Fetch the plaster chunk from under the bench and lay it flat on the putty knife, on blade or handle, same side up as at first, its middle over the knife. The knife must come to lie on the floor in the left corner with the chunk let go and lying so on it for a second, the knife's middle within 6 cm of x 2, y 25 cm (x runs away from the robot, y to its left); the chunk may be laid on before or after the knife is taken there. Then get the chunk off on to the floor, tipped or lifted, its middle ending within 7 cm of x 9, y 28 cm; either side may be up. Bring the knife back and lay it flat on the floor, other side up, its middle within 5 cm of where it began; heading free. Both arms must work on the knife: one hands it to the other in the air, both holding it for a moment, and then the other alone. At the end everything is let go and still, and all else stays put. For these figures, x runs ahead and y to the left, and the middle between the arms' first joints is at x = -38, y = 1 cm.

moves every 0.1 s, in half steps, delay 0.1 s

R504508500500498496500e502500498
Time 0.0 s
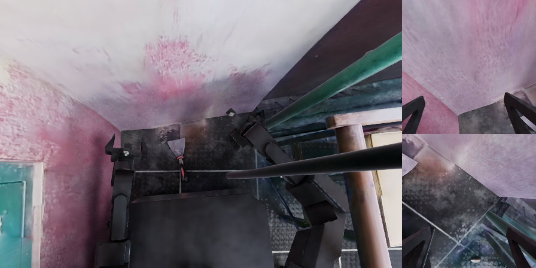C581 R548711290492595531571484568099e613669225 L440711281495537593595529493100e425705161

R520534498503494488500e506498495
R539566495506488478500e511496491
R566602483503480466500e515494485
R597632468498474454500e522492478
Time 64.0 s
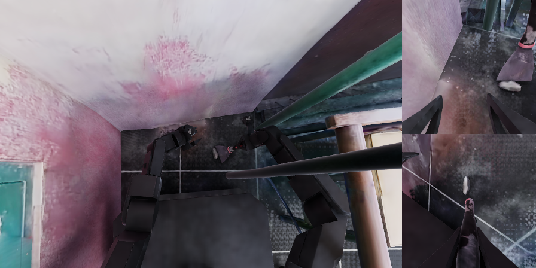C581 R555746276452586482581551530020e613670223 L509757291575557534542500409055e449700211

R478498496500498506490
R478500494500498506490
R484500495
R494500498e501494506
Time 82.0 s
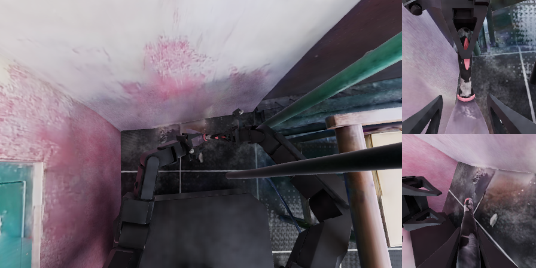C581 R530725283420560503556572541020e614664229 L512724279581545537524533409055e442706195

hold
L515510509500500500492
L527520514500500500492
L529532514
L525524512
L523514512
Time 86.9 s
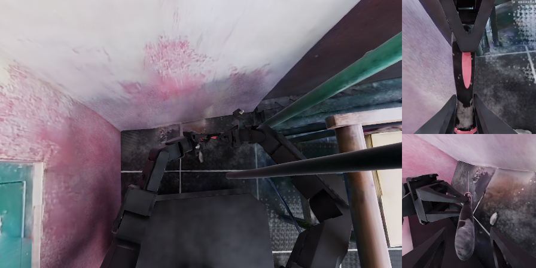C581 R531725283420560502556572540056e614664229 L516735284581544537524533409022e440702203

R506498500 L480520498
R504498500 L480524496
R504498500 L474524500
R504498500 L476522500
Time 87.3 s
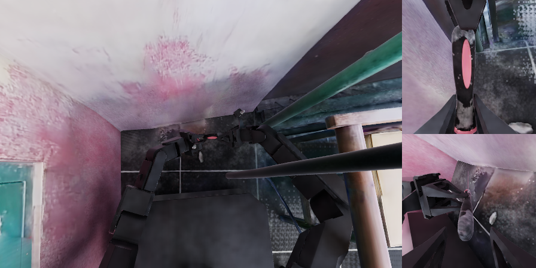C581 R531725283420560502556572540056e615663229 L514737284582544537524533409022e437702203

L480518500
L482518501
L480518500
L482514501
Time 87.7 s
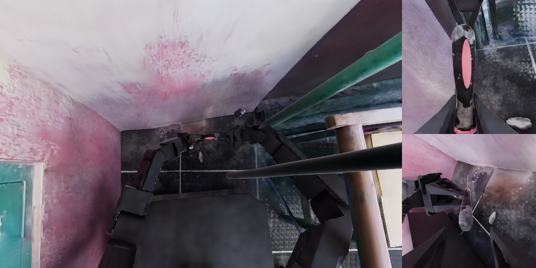C581 R532725283420560502556572540056e615663228 L512739284582544537524533409022e436702203

L488510503
L494506503
L494506501
L494504503
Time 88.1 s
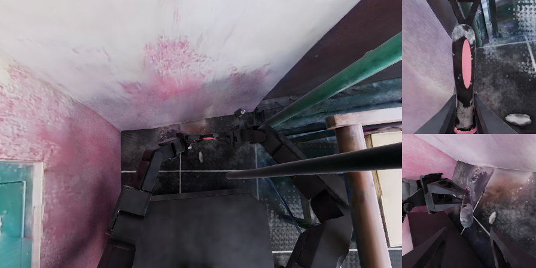C581 R532725283420560502556572540056e615663228 L511740284582544537524533409022e435702203

L496504504
L494504503
L496500504
L496500502
hold
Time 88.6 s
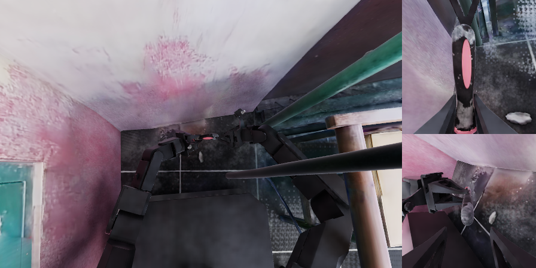C581 R532725283420560502556572540056e615663228 L511740284581545537524533409022e435701203

hold
L486510505498500506490e498498502
L449540514493494517490e498498504
L400576522484488529490e496496506
L354606520475480538490e494496505
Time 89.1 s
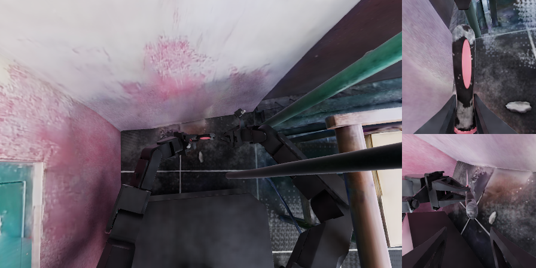C581 R532725283420560502556572540056e615663228 L502748286574557536520533408022e434701204

L331618502464478543490e491496507
L326616473458478543490e491496507
L341604453455478534490e494496505
L371586437458482527490e496496504
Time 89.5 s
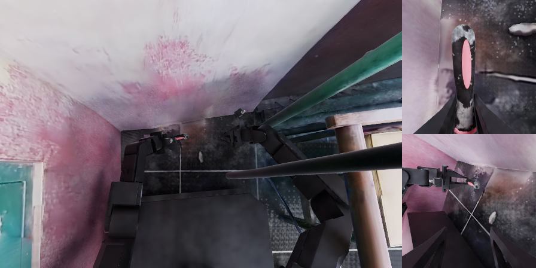C581 R532725283420560502556572540056e615663228 L467771282545586525524516404022e433700205

L409562438464486517490e500498504
L451534456477492508490e502500502
L487512483490494499490e502500502
hold
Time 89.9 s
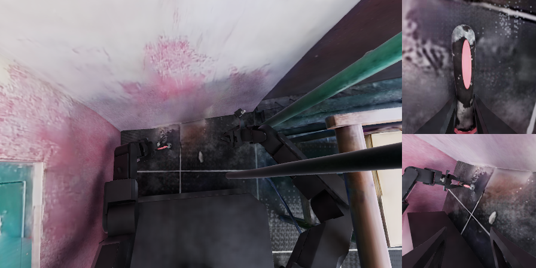C581 R532725283420560502556572540056e615663228 L453780273535593512528501404022e432700205

L506498504
L506498500
L506500497
L504502498
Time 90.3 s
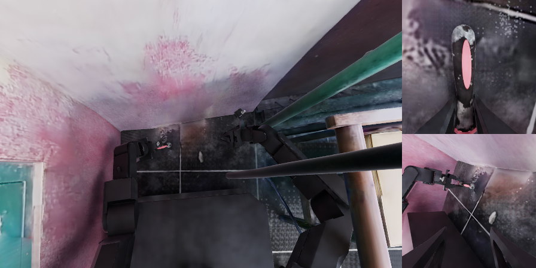C581 R532725283420560502556572540056e615663228 L453780274535593512529501404022e432700206

L504502498
L502502496
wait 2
L500508498
L500512498
L502518494
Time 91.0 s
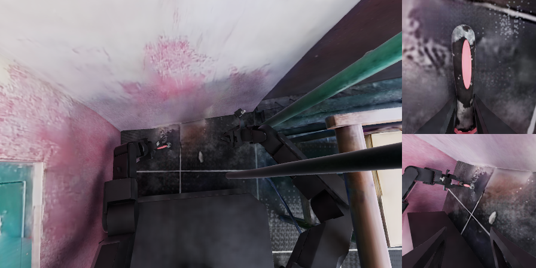C581 R532725283420560502556572540056e615663228 L453781274536592512530501405022e432700206

L500510498
L500508502
L501508506
L502510502
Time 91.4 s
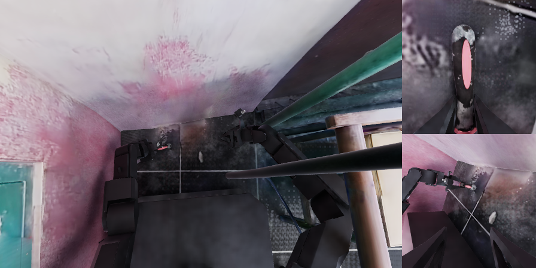C581 R532725283420560502556572540056e615663228 L453783274537592513531501405022e432699207

L500500500500500500490
L500500500
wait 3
L500500500500502500531
L500500500500500500531
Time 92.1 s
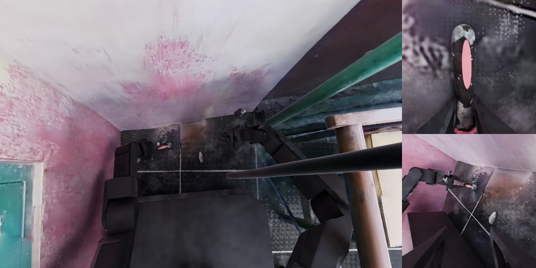C581 R532725283420560502556572540056e615663228 L454783274537592513531501405023e432699208

L500500500500500500527
L502500500500500500507
hold
hold
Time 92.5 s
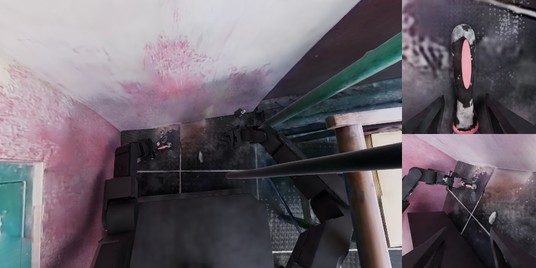C581 R532725283420560502556572540056e615663228 L453783274537592513531501405051e432699207

hold
L506480500500506504500
L510458499500510506500
L529452512507524515500
L549464510506538523500
L580476501502550526500
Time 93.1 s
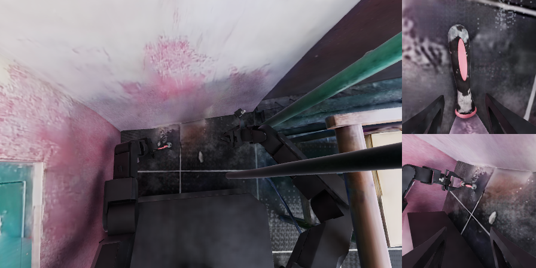C581 R532725283420560502556572540056e615663228 L454777273527596506516501401051e434699208

L590478499502554528500
L588480503506558525500
L586480509510560519500
L584488503513562515500
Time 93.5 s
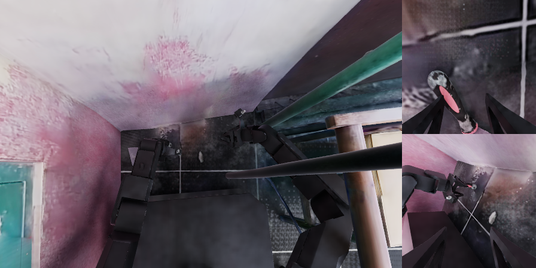C581 R532725283420560502556572540056e615663228 L470776271509600499477501403051e440698213

L589494497511564509500
L593496494511566509500
L591492497513566509500
L595492494513564507500
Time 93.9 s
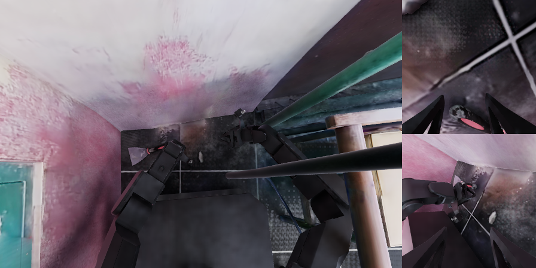C581 R532725283420560502556572540056e615663228 L485777269502600502438503422051e445694220

L593494492513564509500
L595496490511566509500e554468545
L595496492509566509500e562466545
L575498494509556509500
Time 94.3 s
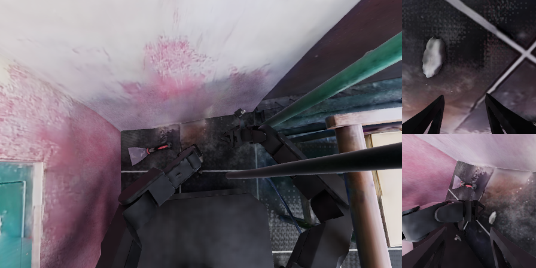C581 R532725283420560502556572540056e615663228 L503776267500600510410504458051e453689227

L559504491507546509500
L539506489505534508500
L528502496505524506500
L516498501502512502500
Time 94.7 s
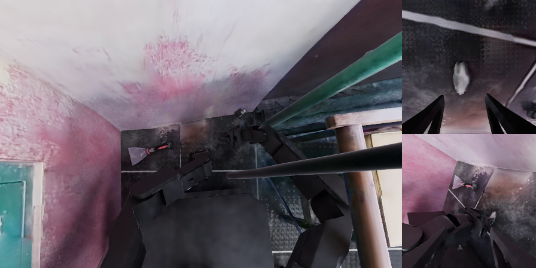C581 R532725283420560502556572540056e615663228 L512777265498599513402501480051e461686231

L506498502
L502498502
L506498500
L506498499
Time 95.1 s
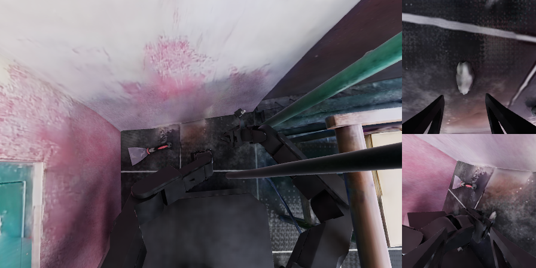C581 R532725283420560502556572540056e615663228 L512777265498599514401500483051e462685231

L506498499
L506498499
L506498500
L506498500
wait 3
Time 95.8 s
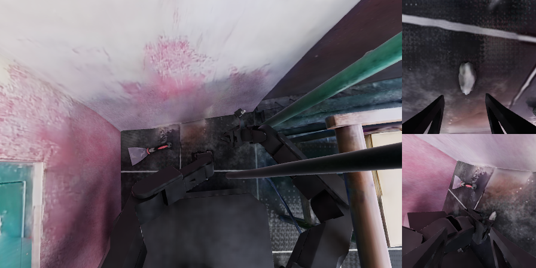C581 R532725283420560502556572540056e615663228 L513776265498599514401501483051e463685231

hold
L500506500
L498512500
L496518498500502502500
L497516494
L497516492
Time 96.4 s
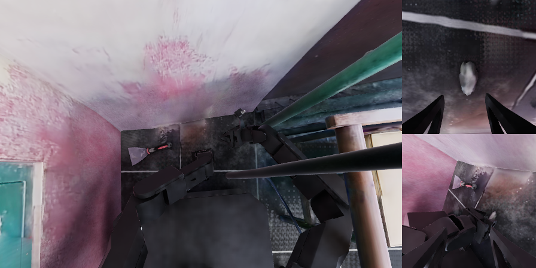C581 R532725283420560502556572540056e615663228 L513778266498599514401500484051e464685231

L499518492
L497520492500502500500
L497520488
L495522484
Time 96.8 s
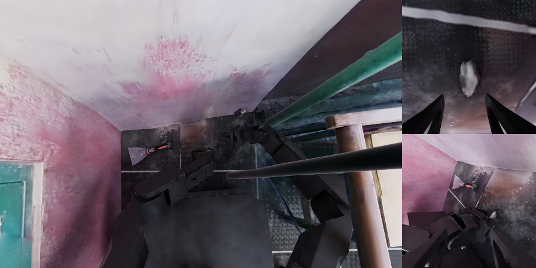C581 R532725283420560502556572540056e615663228 L513780267499599515401501486051e465685231

L495524484
L499520484
L497520486
L497514488
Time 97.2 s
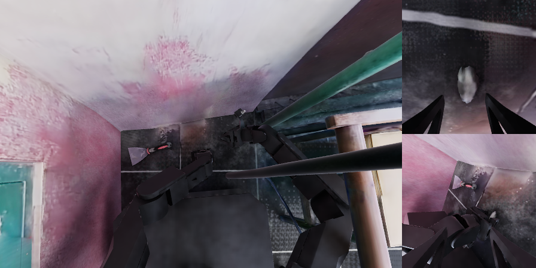C581 R532725283420560502556572540056e615663228 L513782267499599515401501486051e466685231

L497512488
L499510486
L499508486
L501508486
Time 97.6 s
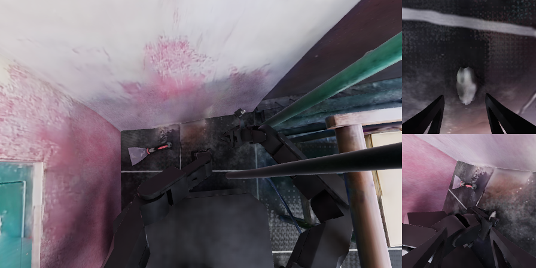C581 R532725283420560502556572540056e615663228 L513783267499599515401501485051e467685230

L501508486
L501506488
L500502494
hold
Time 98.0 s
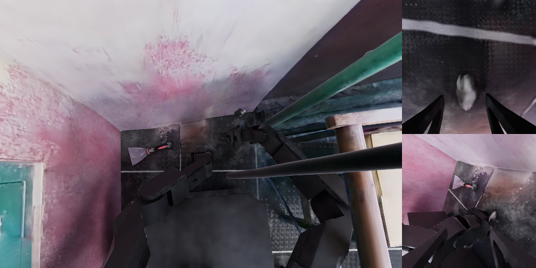C581 R532725283420560502556572540056e615663228 L513784265499599514401501486051e467686230

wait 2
L500500498500502494492
L500502496501502488492
L505504492499502490500
L489512493
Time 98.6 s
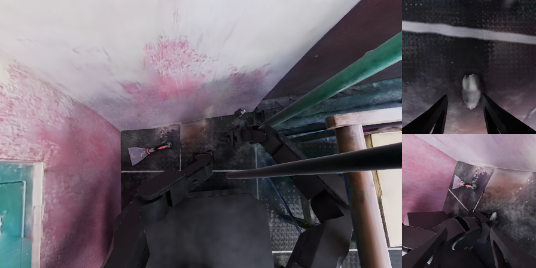C581 R532725283420560502556572540056e615663228 L515783265503599516401505488043e466686229

L490512499
L490512501
L484516499
L488516497
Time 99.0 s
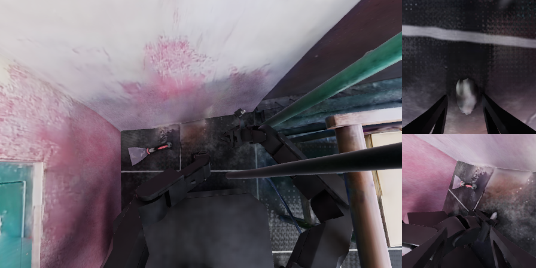C581 R532725283420560502556572540056e615663228 L514785265504599515401506488043e465687229

L500500500500500500500
L500500500
L502498498
L498498498
hold
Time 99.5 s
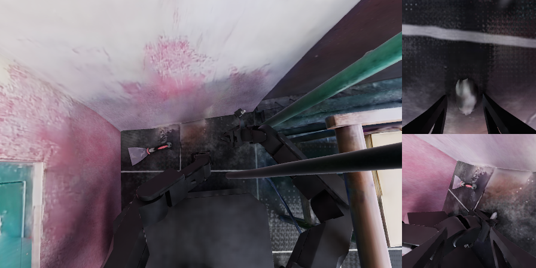C581 R532725283420560502556572540056e615663228 L514785265503599515401505488044e466687229

L504496498
L504498498
hold
hold
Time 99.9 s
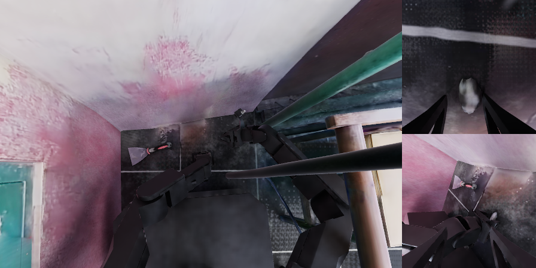C581 R532725283420560502556572540056e615663228 L515784265504599515401506489044e466687229

hold
hold
hold
hold
L494500500500500500472
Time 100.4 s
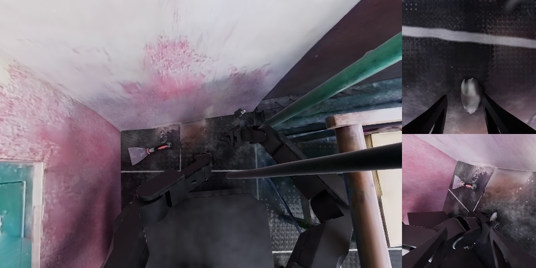C581 R532725283420560502556572540056e615663228 L516784265505599515401506489044e465687229

L488502499500500500472
L486502499500500500485
L486504501500498502491
L492502501500498502491
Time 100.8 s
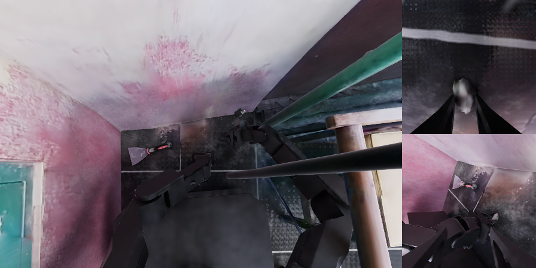C581 R532725283420560502556572540056e615663228 L515784264505599515401507489026e464687229

L492502501500498502491
L492502501
L494502500
L494502501
L496502500
L496502502
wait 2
L486482501500496500490
L476462502500490500490
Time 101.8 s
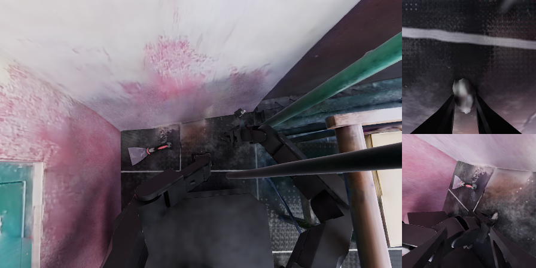C581 R532725283420560502556572540056e615663228 L513783264502599515401504487026e462687229

L455460512500476496490
L444466519500462496490
L428474522500450496490
L418486515500444496490
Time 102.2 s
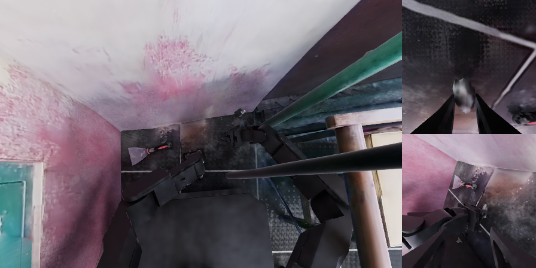C581 R532725283420560502556572540056e615663228 L499778267498599515408504461026e451689227

L409492512498442496490
L406490516498440496490
L408484522500440498490
L410484523500440498490
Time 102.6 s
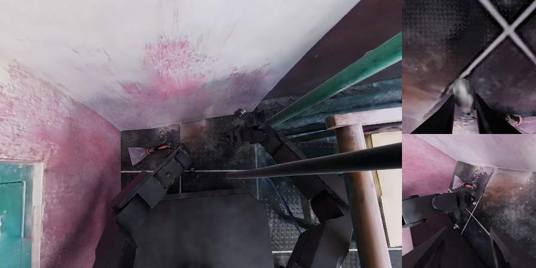C581 R532725283420560502556572540056e615663228 L478777269491599511433502426026e441694219

L412488519500440496490
L406490516500440496490
L403496506498438498490
L402500498498438498490
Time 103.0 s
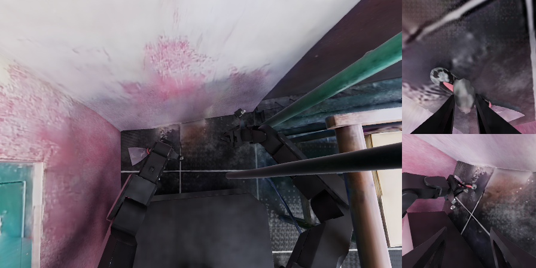C581 R532725283420560502556572540056e615663228 L459774273487599508469504405026e437698212

L407506482496438496490
L414510475496438496490
L428510478497446494490
L441506483499454494490
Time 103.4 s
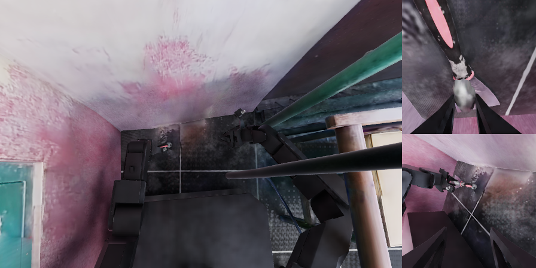C581 R532725283420560502556572540056e615663228 L439775269486599500511502401026e436701206

L459504491498468496490
L476504496500476496490
L494504500500488496490
L506500504
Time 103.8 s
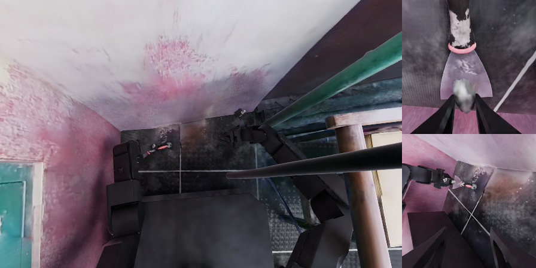C581 R532725283420560502556572540056e615663228 L431776267487599497529501404026e437702204

L509498507
L509498507
L509498507
L509498507
L510500505
L508500503
L506500502
L504498502
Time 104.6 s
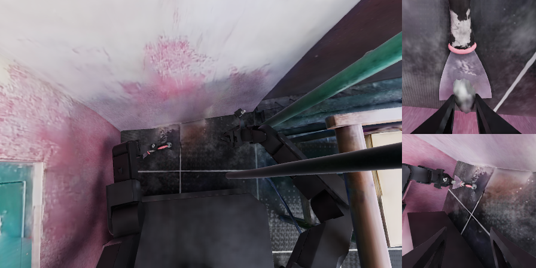C581 R532725283420560502556572540056e615663228 L432776267488599497529501404026e437702203

hold
hold
hold
hold
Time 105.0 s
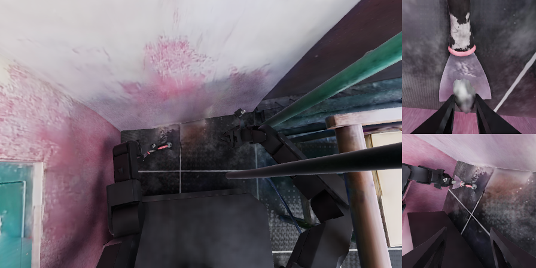C581 R532725283420560502556572540056e615663228 L432776267488599497529501404025e437702204

hold
hold
hold
L498498504
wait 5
L502508500500500502490
L504514500502500504490
L510520497
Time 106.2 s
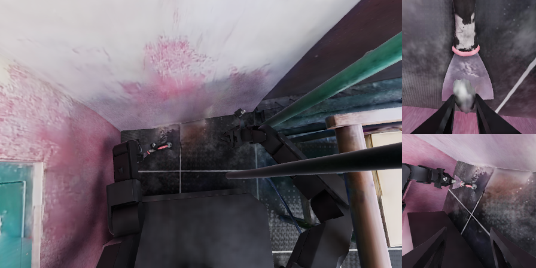C581 R532725283420560502556572540056e615663228 L432777269487599499529503404026e437702204

L515522493
L511522493498502502490
L506520495
L506518495
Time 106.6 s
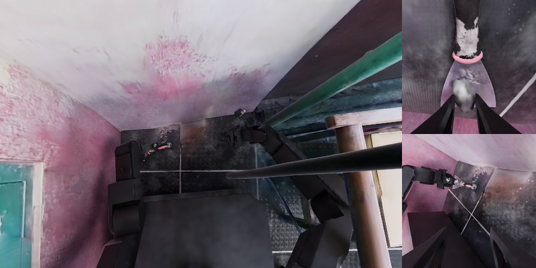C581 R532725283420560502556572540056e615663228 L433780269486599500530504405025e438702204

L506512495
L504506494
L504502496
L504502498
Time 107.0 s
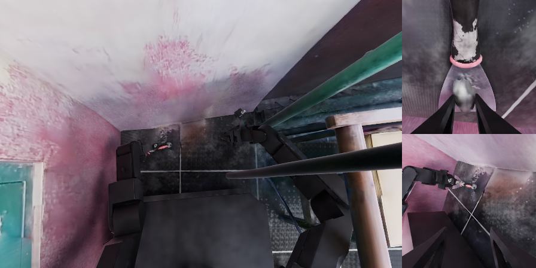C581 R532725283420560502556572540056e615663228 L433781268487599499530503405025e438701205

L504502498
L502502498
L504502498
L502502498
hold
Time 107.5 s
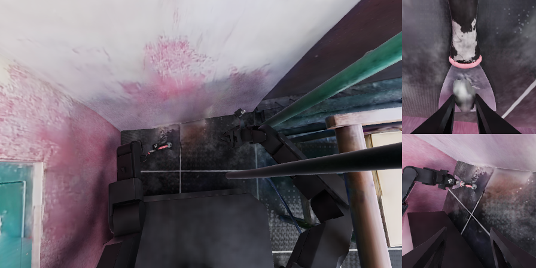C581 R532725283420560502556572540056e615663228 L433781268486599499529503404025e438701205

hold
hold
hold
L500500500500500500523
L500500500500500500523
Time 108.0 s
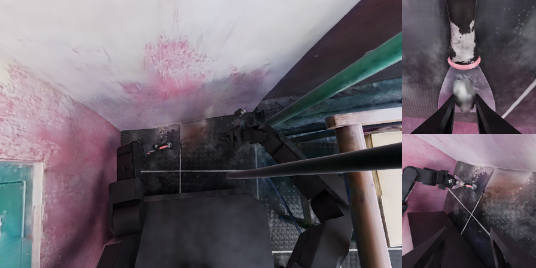C581 R532725283420560502556572540056e615663228 L433781268486599499529503404028e438701205

L500500500500500500516
hold
hold
hold
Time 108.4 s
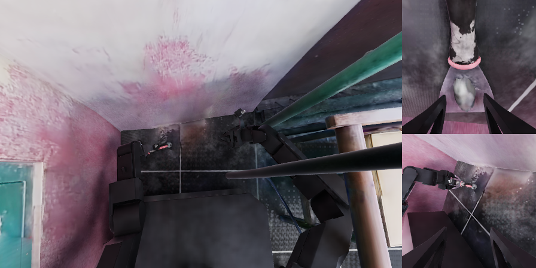C581 R532725283420560502556572540056e615663228 L433781268486599499529503404047e438702205

hold
L500478500
L500456500
L499462512508498501500
L497482512508498501500
L497500494
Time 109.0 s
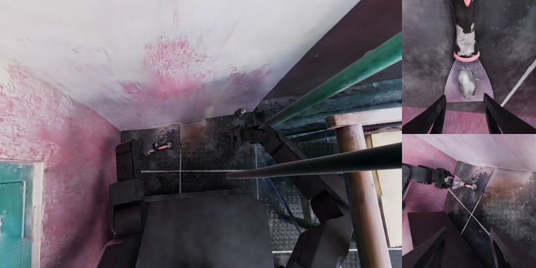C581 R532725283420560502556572540056e615663228 L434775269485599499528503404047e439702204

L497504490
L497504492
L497502494
L496500496
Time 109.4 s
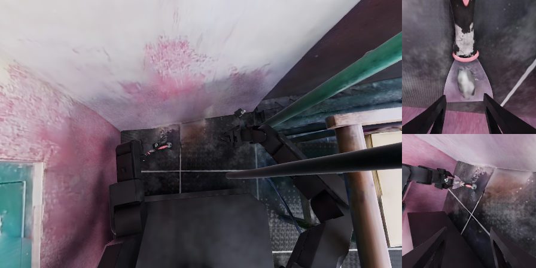C581 R532725283420560502556572540056e615663228 L434776268485599499528503404047e439702204

L496498500
hold
hold
hold
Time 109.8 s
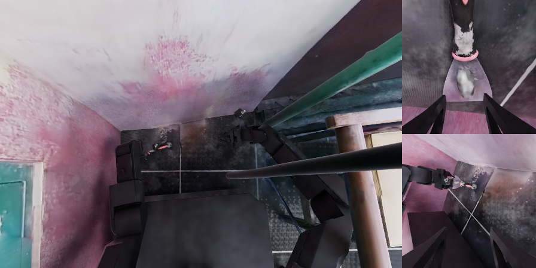C581 R532725283420560502556572540056e615663228 L434776268485599499528503404047e439702203

hold
hold
hold
hold
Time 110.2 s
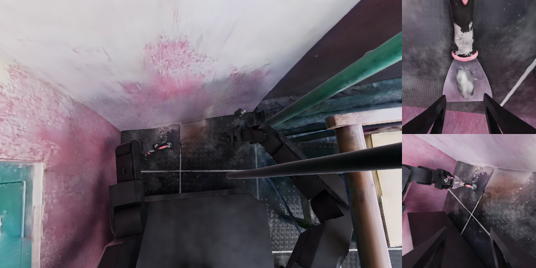C581 R532725283420560502556572540056e615663228 L434776268486599499528503404047e439702203

hold
hold
hold
hold
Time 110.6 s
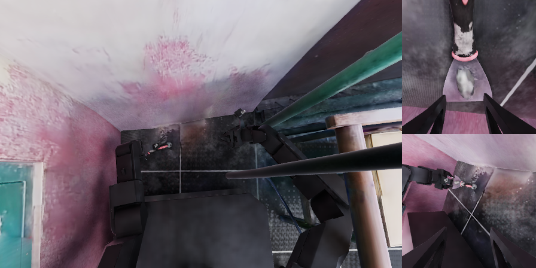C581 R532725283420560502556572540056e615663228 L434776268486599499528503404047e439702203

hold
L500510500
L500516502
L502522496496500498500
